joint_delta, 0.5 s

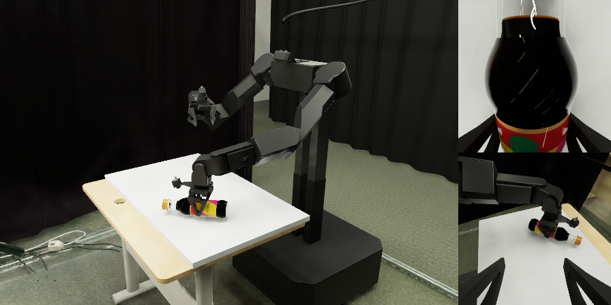R joints -41 29 31 -100 -65 29 58, 457 -46 276, 31 85 -42, 94 -34 0, 67. L joints 60 -10 -43 30 36 -34 -76, 606 165 30, 4 -5 -100, -70 -71 1, 63. Camera 1218 1257 700, -53 -78 -34, -83 56 0

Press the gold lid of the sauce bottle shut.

R500500500500500500500499 L508500467502517500515459
